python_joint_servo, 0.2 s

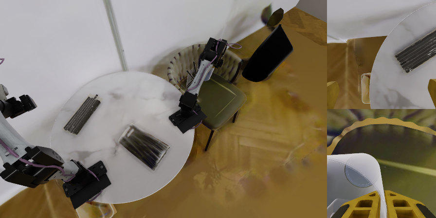R joints -66 154 116 -36 0 -1, 229 -810 -101, 11 -25 -96, -90 -43 1, 4. L joints 13 78 98 -84 5 11, 274 355 300, 45 1 -89, 2 -100 -1, 94. Camera -321 77 877, 41 -30 -86, -58 -81 0
right.servo_j([-1.145, 2.680, 2.016, -0.628, 0.005, -0.016])
right.gripper.move(0.004)
left.servo_j([0.224, 1.353, 1.702, -1.460, 0.089, 0.187])
left.gripper.move(0.094)

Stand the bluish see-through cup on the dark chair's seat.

right.servo_j([-1.152, 2.708, 2.009, -0.580, 0.002, -0.004])
right.gripper.move(0.000)
